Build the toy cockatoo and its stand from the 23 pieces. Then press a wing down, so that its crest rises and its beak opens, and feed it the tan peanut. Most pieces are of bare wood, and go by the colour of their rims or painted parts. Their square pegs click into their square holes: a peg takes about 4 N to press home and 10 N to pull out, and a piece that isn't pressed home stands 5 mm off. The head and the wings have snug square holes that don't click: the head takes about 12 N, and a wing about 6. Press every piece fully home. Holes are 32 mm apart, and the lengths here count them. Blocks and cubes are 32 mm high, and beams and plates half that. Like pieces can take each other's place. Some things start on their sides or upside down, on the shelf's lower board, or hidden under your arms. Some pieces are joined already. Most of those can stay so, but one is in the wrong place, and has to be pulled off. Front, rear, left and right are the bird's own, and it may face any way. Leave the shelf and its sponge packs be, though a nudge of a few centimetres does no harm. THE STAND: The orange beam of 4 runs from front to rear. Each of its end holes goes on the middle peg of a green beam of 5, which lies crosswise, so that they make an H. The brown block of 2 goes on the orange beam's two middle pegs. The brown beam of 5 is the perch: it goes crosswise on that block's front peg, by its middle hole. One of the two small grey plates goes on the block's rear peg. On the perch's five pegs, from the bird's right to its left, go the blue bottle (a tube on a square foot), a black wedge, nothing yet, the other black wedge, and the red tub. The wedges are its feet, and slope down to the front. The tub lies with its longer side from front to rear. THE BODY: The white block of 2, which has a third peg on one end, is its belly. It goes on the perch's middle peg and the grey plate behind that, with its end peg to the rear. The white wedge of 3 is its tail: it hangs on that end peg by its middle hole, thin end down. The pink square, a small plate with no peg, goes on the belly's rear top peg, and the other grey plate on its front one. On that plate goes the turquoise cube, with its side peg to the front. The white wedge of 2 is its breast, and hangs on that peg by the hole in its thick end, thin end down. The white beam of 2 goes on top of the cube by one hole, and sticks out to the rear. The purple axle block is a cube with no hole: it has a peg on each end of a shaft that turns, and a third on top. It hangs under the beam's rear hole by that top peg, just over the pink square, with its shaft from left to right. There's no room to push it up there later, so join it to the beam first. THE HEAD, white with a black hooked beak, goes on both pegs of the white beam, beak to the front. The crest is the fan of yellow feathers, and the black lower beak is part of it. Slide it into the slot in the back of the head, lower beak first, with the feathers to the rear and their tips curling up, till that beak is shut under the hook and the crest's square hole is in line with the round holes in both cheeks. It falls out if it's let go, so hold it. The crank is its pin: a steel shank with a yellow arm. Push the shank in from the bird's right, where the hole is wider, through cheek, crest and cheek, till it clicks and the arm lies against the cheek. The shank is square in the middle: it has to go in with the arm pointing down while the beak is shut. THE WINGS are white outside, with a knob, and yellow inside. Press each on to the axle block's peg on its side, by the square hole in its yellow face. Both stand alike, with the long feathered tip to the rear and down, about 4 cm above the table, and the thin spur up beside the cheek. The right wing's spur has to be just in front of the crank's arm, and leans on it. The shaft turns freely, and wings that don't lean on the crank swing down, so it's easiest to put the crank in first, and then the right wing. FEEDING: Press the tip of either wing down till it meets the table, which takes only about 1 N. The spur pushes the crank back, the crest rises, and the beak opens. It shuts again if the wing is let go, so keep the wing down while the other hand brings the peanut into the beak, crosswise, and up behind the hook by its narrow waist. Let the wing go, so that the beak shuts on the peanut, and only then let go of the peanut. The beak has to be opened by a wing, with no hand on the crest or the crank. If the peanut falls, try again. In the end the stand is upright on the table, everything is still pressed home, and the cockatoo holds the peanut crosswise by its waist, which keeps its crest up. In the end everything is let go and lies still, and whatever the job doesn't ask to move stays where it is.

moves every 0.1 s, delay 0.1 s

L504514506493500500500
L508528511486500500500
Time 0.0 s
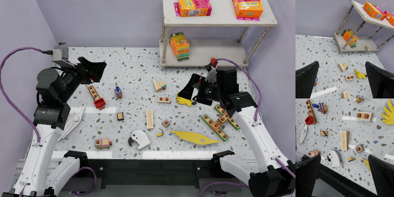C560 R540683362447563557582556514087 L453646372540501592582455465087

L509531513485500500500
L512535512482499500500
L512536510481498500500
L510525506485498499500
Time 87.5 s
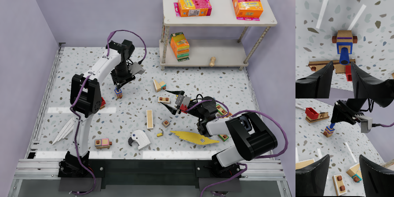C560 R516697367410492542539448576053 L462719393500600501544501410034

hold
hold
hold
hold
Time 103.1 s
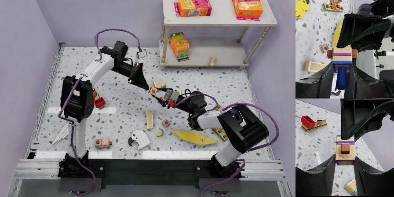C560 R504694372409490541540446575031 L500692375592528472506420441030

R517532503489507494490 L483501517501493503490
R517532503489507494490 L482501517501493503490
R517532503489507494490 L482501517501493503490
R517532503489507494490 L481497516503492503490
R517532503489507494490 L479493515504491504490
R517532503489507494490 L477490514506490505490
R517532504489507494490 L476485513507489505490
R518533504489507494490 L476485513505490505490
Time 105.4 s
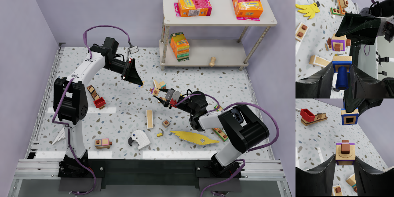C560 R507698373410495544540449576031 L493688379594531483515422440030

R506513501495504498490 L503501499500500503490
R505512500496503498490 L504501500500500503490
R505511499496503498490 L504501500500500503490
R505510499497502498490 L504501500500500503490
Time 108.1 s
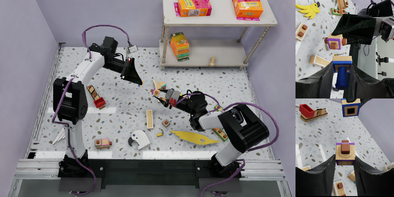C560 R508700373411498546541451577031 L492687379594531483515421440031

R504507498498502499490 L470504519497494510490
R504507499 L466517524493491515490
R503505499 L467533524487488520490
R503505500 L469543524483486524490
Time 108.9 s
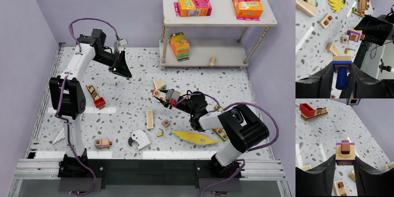C560 R508700373411498546541451577031 L479689390586550496542424450030

R504505500 L463539523483480525490
R503505499 L462539521483479525490
R503505499 L461539521483479525490
R502504499 L459538518482479524490
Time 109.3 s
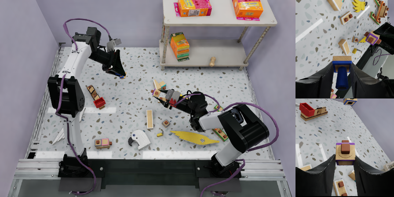C560 R508701373411498546541451577031 L470694395576565504563430467030

R502503500 L457537516483478524490
R502503500 L455537514483478524490
R502503500 L454536512483478524490
R502503500 L453534511484478524490
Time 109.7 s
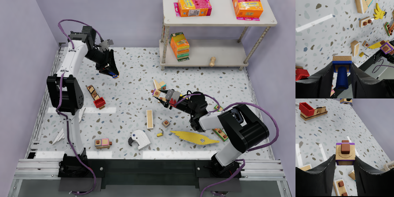C560 R508701373411498546541451577031 L461699400562578509578440486031

R502503500 L452534510484478524490
R502503500 L450533507484477525490
R502503499 L449532506484477525490
R502503499 L448531504484477525490
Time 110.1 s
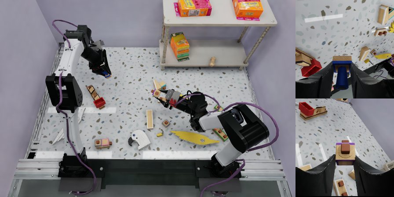C560 R508701373412499547542452577031 L450703403545588512588454507031

L447531502484477524490
L445530499484477524490
L444530497485477525490
L447528496486478524490
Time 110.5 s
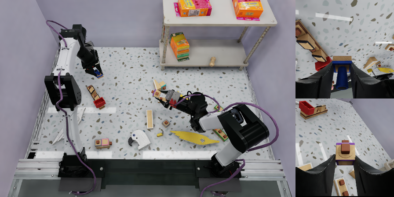C560 R509702373412499547542452577031 L438707405527596511592471527031

L452527495487480522490
L464524496489486517490
L468525496490488515490
L470526496491489514490
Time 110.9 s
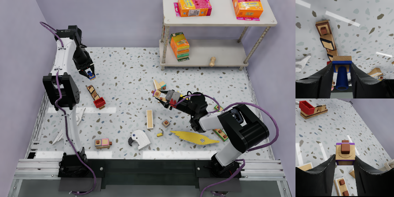C560 R509702373412499547542452577031 L429710405512599508589486542031

L474525496491491513490
L476528496492492511490
L480530495491494510490
L482533495491494509490
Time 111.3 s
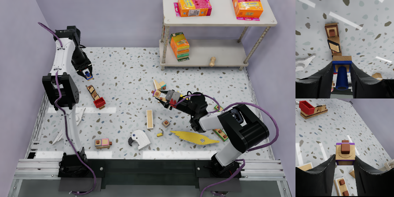C560 R509702373412499547542452577031 L425711405506600507587491548031

L483530496492495508490
L484531497493496507490
L485531497494496507490
L486529498494496507490
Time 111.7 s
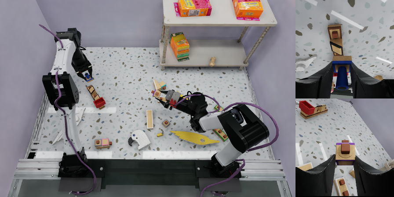C560 R509702373412499547542452577031 L424714404505600505587494549031

L486526498495497507490
L486521500496497507490
L486520498495497507490
L487518497495497507490
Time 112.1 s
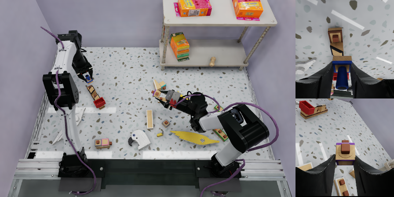C560 R509702373412499547542452577031 L424717405504600504587494550031

L487517497495497506490
L487517496495497506490
L487517496494497506490
L487517496494497506490
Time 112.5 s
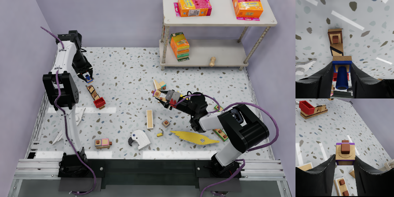C560 R509702373412499547542452577031 L424717405504600505587494550031

L487516496494497506490
L487516496494497506490
L487516496494497506490
L487516496495497506490
L487516497495497506490
L488515497495497506490
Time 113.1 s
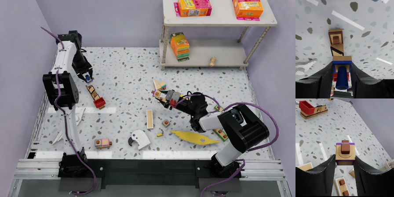C560 R509702373412499547542452577031 L423718405503600504586495550031

L490515496495498505490
L491515496495498505490
L491515496495498505490
L492515496495498505490
L492515496495498504490
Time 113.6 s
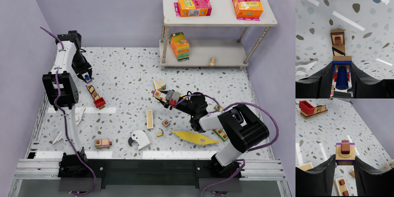C560 R509702373412499547542452577031 L423718405502600504586496551031

L492515496495498504490
L492515496495498504490
L492515496495498504490
L492515496495498504490
L492515496495498504490
L493514496495499504490
L494511497496499503490
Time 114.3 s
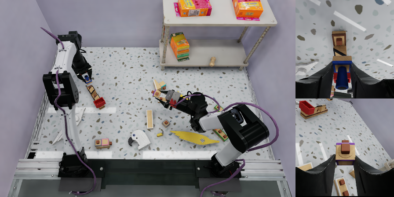C560 R509702373412499547542452577031 L422719405501600503586498551031

L496506497498499502490
L498501499
hold
L499498500
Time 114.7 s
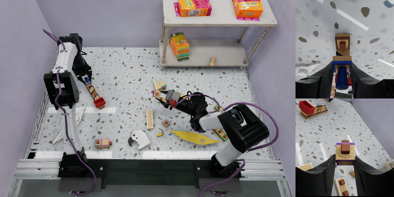C560 R509702373412499547542452577031 L421722404499600500585501552031

L499498500
L498502501
L497505501
L497506501
L497508501
L498509502
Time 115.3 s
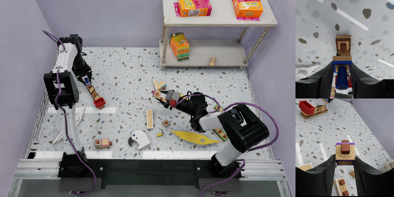C560 R509702373412499547542452577031 L421724404499600499585501553031

L499507502
L500508501
L501509500
L501508499
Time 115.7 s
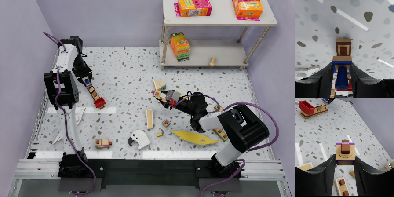C560 R509702373412499547542452577031 L420727404499600499585501553031

L501504500
L501499502
L501498502
L501498502
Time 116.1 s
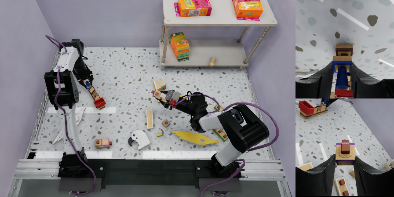C560 R509702373412499547542452577031 L420730403499600498585502553031

L501499501
L501501501
L501503501
L501505501
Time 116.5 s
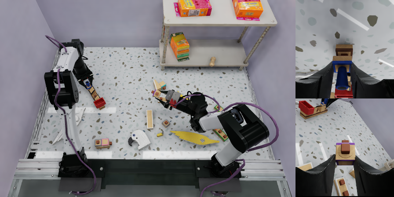C560 R509702373412499547542452577031 L420730403499600499585502553031

L501507501
L501508501
L501508501
L501508501
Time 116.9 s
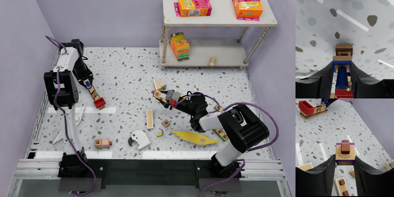C560 R509702373412499547542452577031 L420730403499600500585501553031

L501508501
L501508501
L501508501
L501508501
L501508501
L501508501
L502502502
L503495503
L503494503
L503492503
L502492504
L502492503
L502495502
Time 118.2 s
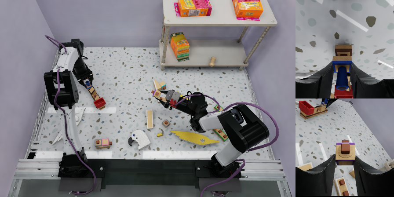C560 R509702373412499547542452577031 L420730404499600500585501553031

L501497502
L501499502
L500500502
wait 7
L500499502
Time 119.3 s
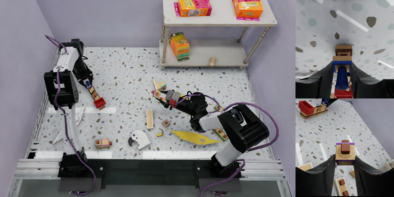C560 R509702373412499547542452577031 L420730404498600500585501553031

L501499502
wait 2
L503499500
L506498499
L505498499
L505498498
L503499498
L502499498
L502499497
L502499497
L502499497
L502499498
L502499497
L502499497
L502499497
L502499497
L502499497
L502499497
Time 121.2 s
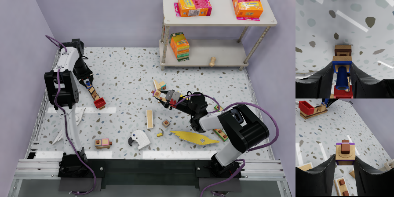C560 R509702373412499547542452577031 L421730404498600500585501553031

L502498498
L502498498
L502498498
L502498498
L502498498
L502498498
L502498498
L502498498
L501497499
L500495501
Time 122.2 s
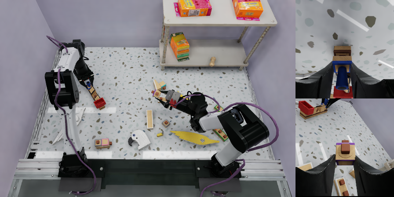C560 R509702373412499547542452577031 L421731403498600499585502553031

L499495501
L499495501
L500495501
L499495501
L499494501
L500494501
L500494501
L500494501
L499494501
L499494501
L500507498503500501490
L500519496504500503490
L500523494501500504490
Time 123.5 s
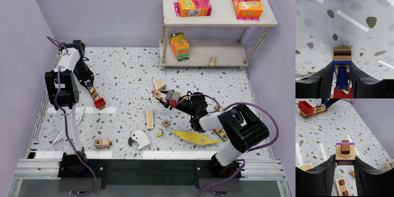C560 R509702373412499547542452577031 L421732403498600501585501553031

L499526493497501504490
L499528493492501502490
L498530491490501500490
L498530490491501499490
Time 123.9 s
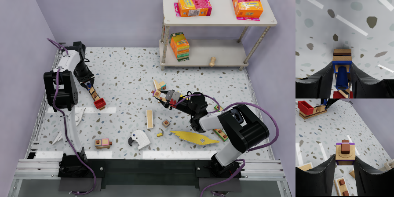C560 R509702373412499547542452577031 L421733403496600505585501553031

L498529490493501498490
L499529489494501499490
L499529488495501501490
L500514494497501500490
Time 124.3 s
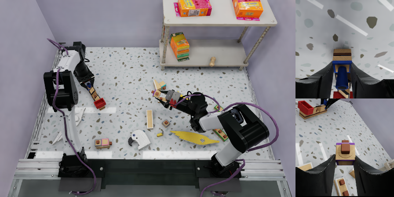C560 R509702373412499547542452577031 L421733403496600505585501553031

L500499501499501500490
L500498500
L500498501
L500499502
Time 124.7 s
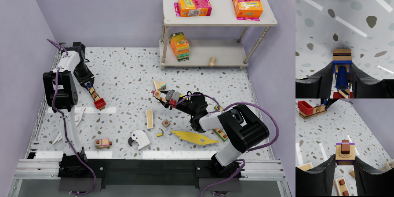C560 R509702373412499547542452577031 L421733403496600506585500553031

L500499502
L500500503
L500500503
L500500503
L500500503
L500500503
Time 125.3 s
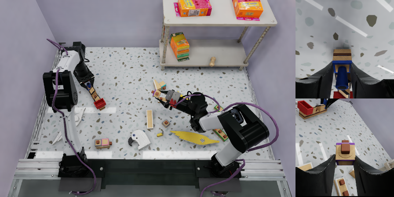C560 R509702373412499547542452577031 L421732403496600506585500553031

L500501502
L499504500
L499505498
L499504498
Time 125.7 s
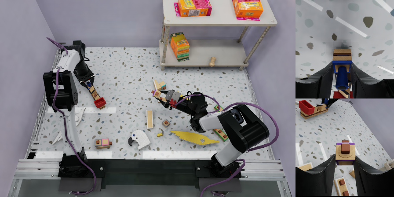C560 R509702373412499547542452577031 L421732404496600507585500553031

L499503499
L499503499
L499503499
L499503500
L499503500
L499503500
L499502499
L499502500
L499502500
hold
L499502499
hold
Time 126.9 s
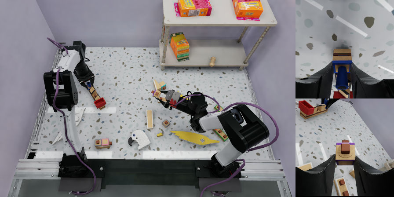C560 R509702373412499547542452577031 L421732403496600506585500553031

L499501500499500499540
L499501499499500499540
L499501499499500499538
L500502499
L500503500
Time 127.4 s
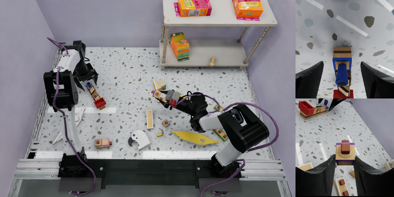C560 R509702373412499547542452577031 L421732403496600505585501553070

L499503500
L499503500
R508500512495505499490 L500502501
R517501525490511498490 L500501501501500500500
R524501533485515498490 L499487496
R529500538483518498490 L498473491
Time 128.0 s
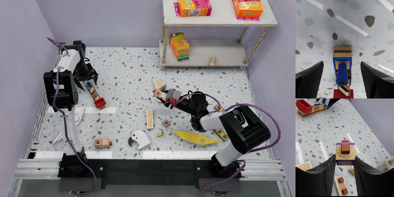C560 R511702375414501551545454577031 L422732403496600505585501553070

R522504529484514498490 L498471490
R525508525482515498490 L497459489
R528509524480516498490 L496449490504501500500
R533507524480518498490 L496439488506503500500
